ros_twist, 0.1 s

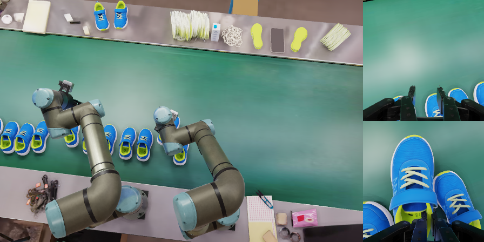R 330 80 74, -1 -5 -100, -34 -94 5, 8. L 399 509 229, 33 -9 -94, -26 -97 0, 35. Camera -132 -39 1714, 32 4 -95, 12 -99 0

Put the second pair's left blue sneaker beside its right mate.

right_twist: {linear: {x: -0.130, y: 0.004, z: -0.020}, angular: {x: 0.01, y: -0.01, z: 0.60}}
right_gripper: {position: 0.000}
left_twist: {linear: {x: 0.000, y: 0.000, z: 0.000}, angular: {x: 0.00, y: 0.00, z: 0.00}}
left_gripper: {position: 0.036}
